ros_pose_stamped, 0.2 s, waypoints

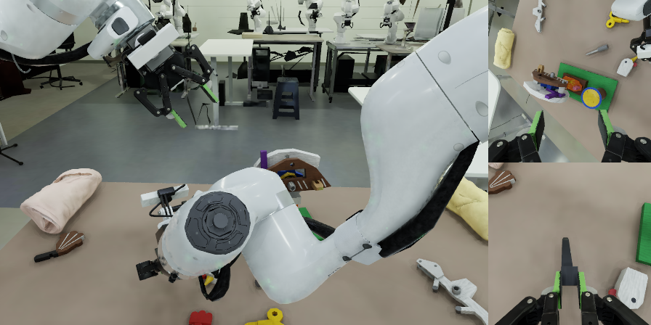R 379 168 66, 59 38 -71, 53 -85 -1, 22. L 496 112 337, -3 -60 -80, -43 73 -53, 70. Camera -112 2 541, 89 4 -45, 4 -100 0
right_pose: {position: {x: 0.3790, y: 0.1678, z: 0.0655}, orientation: {x: -0.891, y: -0.252, z: -0.361, w: 0.110}}
right_gripper: {position: 0.0218}
left_pose: {position: {x: 0.4961, y: 0.1117, z: 0.3366}, orientation: {x: 0.207, y: -0.926, z: 0.306, w: 0.083}}
left_gripper: {position: 0.0699}

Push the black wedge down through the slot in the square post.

right_pose: {position: {x: 0.3799, y: 0.1691, z: 0.0661}, orientation: {x: -0.892, y: -0.249, z: -0.362, w: 0.110}}
right_gripper: {position: 0.0000}
left_pose: {position: {x: 0.4955, y: 0.1117, z: 0.3368}, orientation: {x: 0.208, y: -0.926, z: 0.305, w: 0.083}}
left_gripper: {position: 0.0701}
